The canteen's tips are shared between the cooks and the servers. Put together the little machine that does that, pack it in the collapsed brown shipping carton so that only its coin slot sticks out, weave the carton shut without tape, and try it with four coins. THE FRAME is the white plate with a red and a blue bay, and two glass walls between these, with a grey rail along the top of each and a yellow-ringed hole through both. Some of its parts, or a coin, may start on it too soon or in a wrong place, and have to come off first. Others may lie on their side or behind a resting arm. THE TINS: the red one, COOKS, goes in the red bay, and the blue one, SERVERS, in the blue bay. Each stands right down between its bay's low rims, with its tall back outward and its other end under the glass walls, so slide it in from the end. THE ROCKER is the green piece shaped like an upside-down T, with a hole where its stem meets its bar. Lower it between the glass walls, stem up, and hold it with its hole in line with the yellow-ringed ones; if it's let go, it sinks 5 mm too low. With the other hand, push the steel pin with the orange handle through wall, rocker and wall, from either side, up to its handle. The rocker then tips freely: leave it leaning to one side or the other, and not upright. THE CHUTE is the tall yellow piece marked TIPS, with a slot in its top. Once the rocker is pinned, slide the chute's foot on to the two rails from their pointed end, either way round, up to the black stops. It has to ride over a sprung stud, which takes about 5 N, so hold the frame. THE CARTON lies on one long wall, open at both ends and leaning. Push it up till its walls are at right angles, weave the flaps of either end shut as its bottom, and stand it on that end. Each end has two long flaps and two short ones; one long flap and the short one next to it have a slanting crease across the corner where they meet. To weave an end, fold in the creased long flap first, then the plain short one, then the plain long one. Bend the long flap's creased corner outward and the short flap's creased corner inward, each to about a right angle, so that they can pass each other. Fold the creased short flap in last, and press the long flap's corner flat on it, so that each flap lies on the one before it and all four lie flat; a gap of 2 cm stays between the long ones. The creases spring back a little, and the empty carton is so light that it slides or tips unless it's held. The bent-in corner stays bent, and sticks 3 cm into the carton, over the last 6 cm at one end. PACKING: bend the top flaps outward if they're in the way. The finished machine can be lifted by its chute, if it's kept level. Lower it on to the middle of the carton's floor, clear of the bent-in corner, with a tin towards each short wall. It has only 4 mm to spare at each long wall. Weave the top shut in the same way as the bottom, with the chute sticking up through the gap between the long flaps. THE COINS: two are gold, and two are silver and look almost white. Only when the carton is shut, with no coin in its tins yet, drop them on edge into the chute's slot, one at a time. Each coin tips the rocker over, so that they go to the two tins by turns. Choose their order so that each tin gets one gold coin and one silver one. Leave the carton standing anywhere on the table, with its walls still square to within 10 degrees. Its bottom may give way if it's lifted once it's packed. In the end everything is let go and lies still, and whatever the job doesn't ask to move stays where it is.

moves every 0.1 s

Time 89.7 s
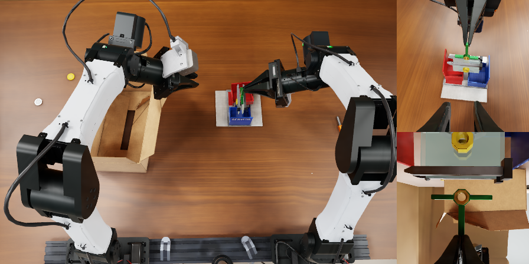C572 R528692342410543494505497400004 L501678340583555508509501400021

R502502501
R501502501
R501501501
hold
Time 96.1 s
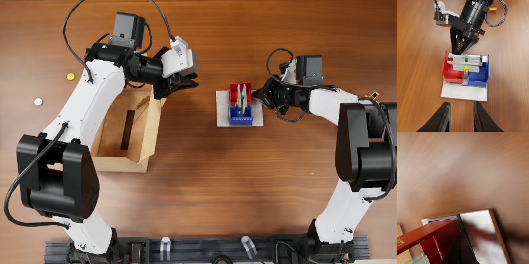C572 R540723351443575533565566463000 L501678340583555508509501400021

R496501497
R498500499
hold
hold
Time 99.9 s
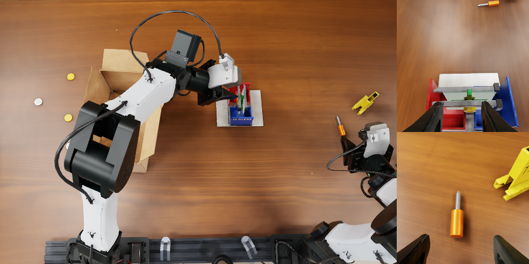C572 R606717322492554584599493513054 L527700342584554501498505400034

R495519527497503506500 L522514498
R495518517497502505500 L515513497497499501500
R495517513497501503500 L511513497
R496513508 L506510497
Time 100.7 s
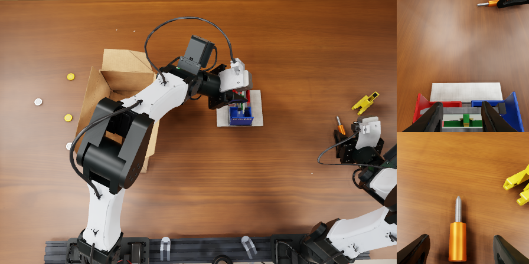C572 R605723326493556582599497511054 L533704342584554501499503400034

R497503506 L500505496
R498502504 L500505496
R500500503 L499505496
L499505497
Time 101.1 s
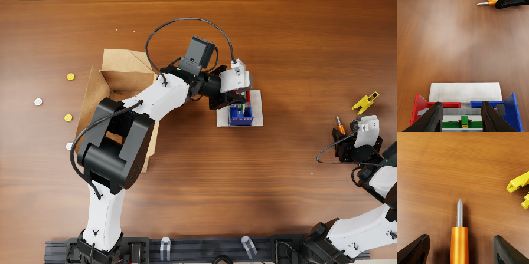C572 R604724327492557582599498512054 L533705342584555501499503400034

L499503498
L499502499
hold
hold
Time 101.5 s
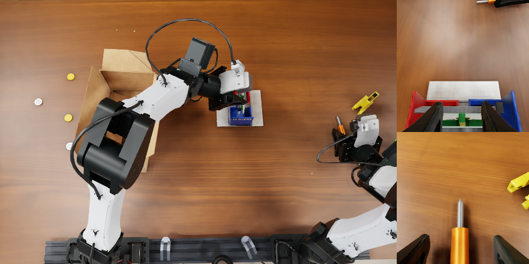C572 R604724327491557582599498512054 L533705341584555500499502400034

hold
hold
R500500500500500499460 L500500500500500500467
R500500500500500500460 L500500500500500500467
R500500500500500500474 L500500500500500500490
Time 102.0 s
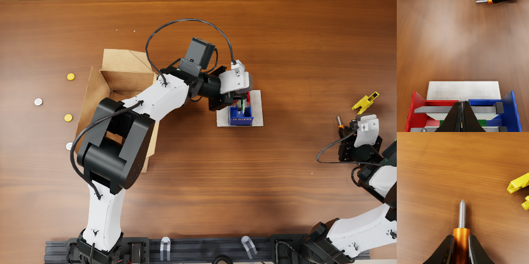C572 R604724327492557582599498512014 L533705341584555500499502400004

R500501500500500500492
R500500500500500500493
R500500500500500500494
R500500500500500500494
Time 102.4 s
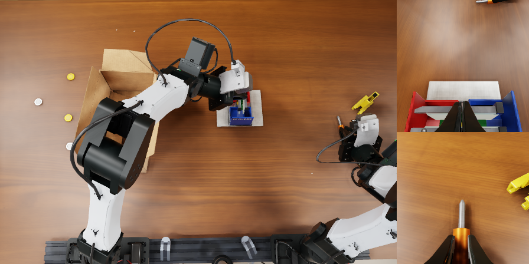C572 R604724328492557582599497512014 L533705341584555500499502400004

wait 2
L500498500
L500495500
R493481501501495499490 L500495500
R487462502503490499490 L500495500
R463461510505474498490 L500495500
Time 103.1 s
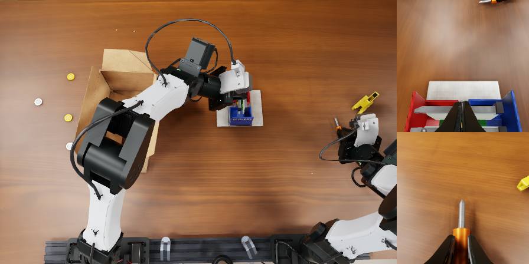C572 R601721327485560579599502517014 L533705341584555500499502400004

R445465522510459497490 L500495500
R436477524510450497490 L500495500
R438483521510447497490 L500495500
R444486520511446497490 L501495501
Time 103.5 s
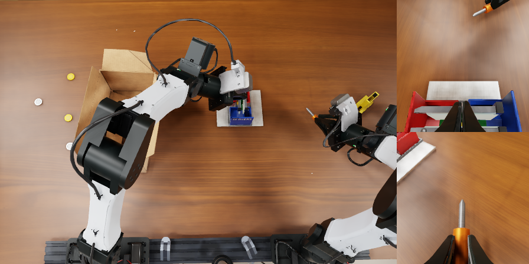C572 R581716334448560561579507561014 L533705341584555500499502400004

R447486521514446496490 L501495501
R447487523517445497490 L501495501
R445489522517445498490 L501495501
R446493522516452499490 L501495501
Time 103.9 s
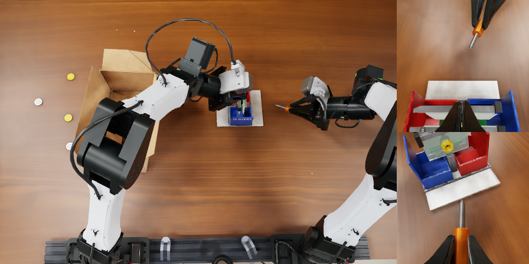C572 R562713341422558523533508594013 L533705341583555500499501400004

R448496521514458500490 L501496501
R457499513510475502490 L501496501
R465504507508488503490 L501496501
R480504501504496502490 L501496501
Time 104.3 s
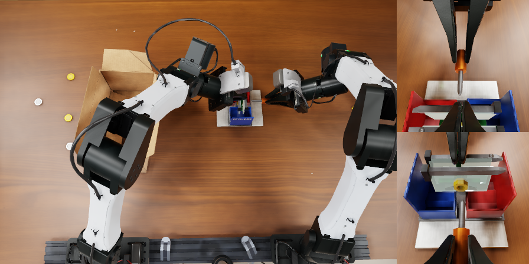C572 R548713346418557505505498600013 L533705341583555500499501400004

R488504499500499501490 L500496501
R494503495497500501490 L500496502
R497503494497501501490 L500496502
R498502494497501501490 L500496502
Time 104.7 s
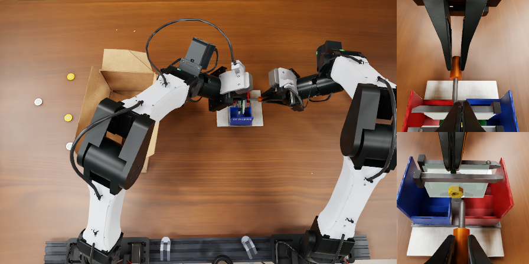C572 R545713348418557506504495600013 L533705341583555500499501400004

R498502494497501501490 L500496502
R498502493497500502490 L500497502
R498502493497500502490 L500498501
R498502494
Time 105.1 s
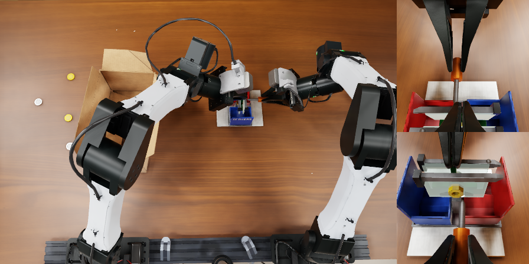C572 R545713347418557506504496600013 L533705341583555500499501400004

R498502495
R499500497
hold
hold
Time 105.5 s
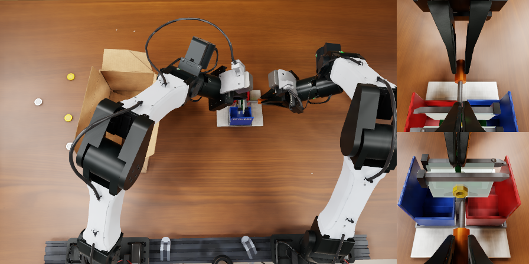C572 R545714346418557505504497600013 L533705341583555500499501400004

hold
hold
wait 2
R500500498
R499499497
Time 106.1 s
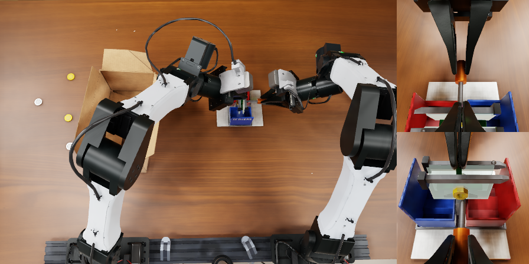C572 R545714346417556505504497600013 L533705341583555500499502400004

R499499497
R498498499
R498497501
R499497501
R499497501
R499497501
R499497501
R499497501
R499497501
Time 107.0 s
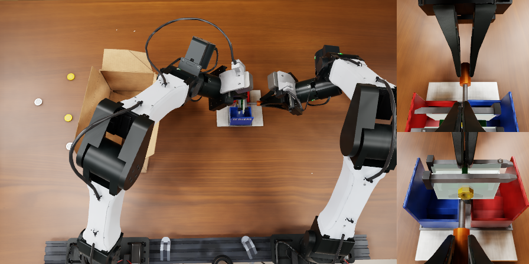C572 R544714345417556504504499600013 L533704341583555500499502400004

R500497501
R500496501
R500496502
R500496502
R500496502
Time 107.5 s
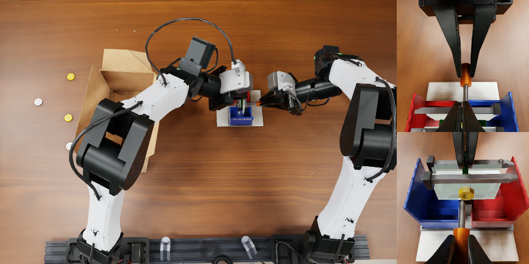C572 R544714345417556504504499600013 L533704341583555500499502400004

R500497501
R500497501
hold
hold
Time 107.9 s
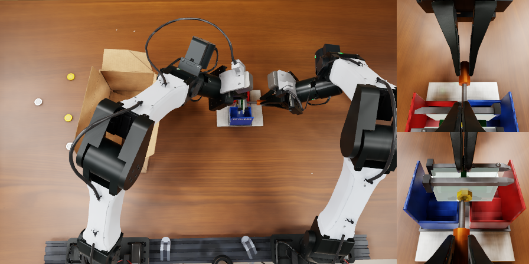C572 R544713345417556505504498600013 L533704341583555500499502400004

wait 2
R499501502500499500490
R498501505501499500490
R497502506
R496503505501498500490
R495503504
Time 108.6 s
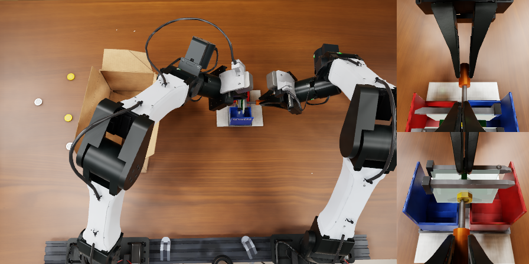C572 R543713345417556504503498600013 L533704341583555500499502400004

R494503505
R493503505501497500490
R494503504
R493503502
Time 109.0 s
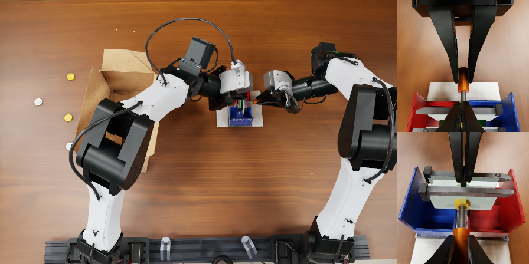C572 R541713345417556503502496600013 L533704341583555500499502400004

R493502500499499500490
R492502500498501500490
R489501500497502500490
R485501498497502500490
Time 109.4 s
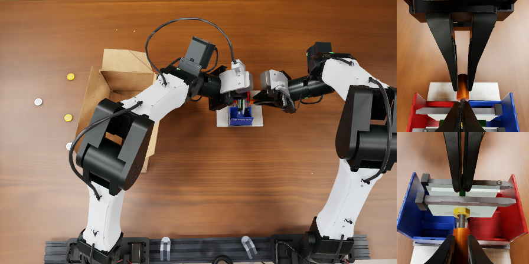C572 R538713346417556503502497600013 L533704341584555500499502400004

R484501498498502500490
R490501499498503500490
R495501499497502500490
R496501498
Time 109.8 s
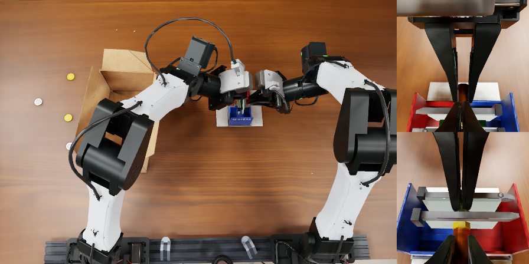C572 R536713346418556505504497600013 L533704341583555501499502400004

R496501499
R496501499
R496501499
R496501499
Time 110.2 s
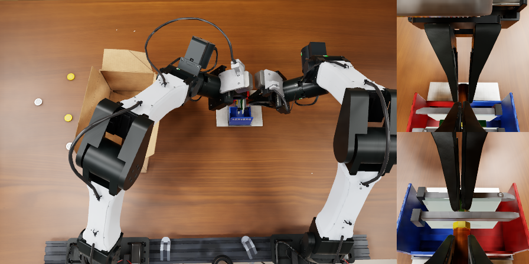C572 R536713346418556505504498600013 L533704341583555501499502400004

R496501499
R496501499
R496501499
R497501499
R497501499
R497501500
R497501500
R497501500
R497501500
R497501500
R497501499
R497501499
R497501499500499500520
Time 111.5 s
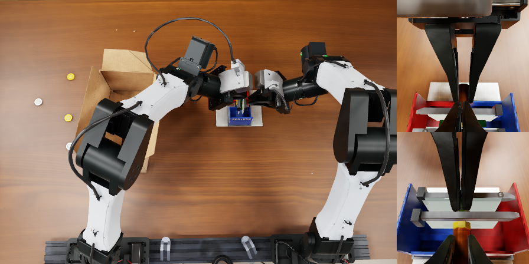C572 R536713346418556505504498600016 L533704341583555501500502400004

R498501499500499500520
R498501500500500500514
R508501504
R508501503
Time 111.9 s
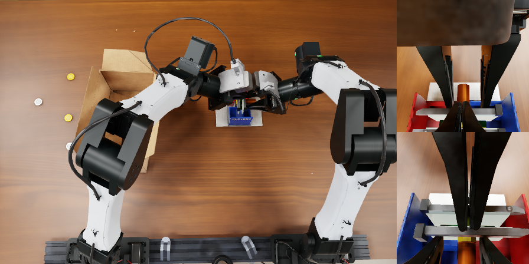C572 R533713345418557502502498600032 L533704341583555501500502400004

R508501503
R507501503
R505501502
R511504501501501500500
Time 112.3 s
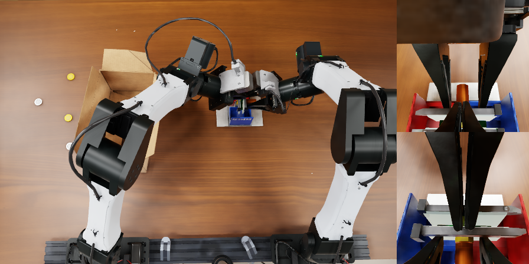C572 R533713345417556503503498600032 L533704341583555501499502400004

R517507501503501500500
R514507500
R508507497
R501507496
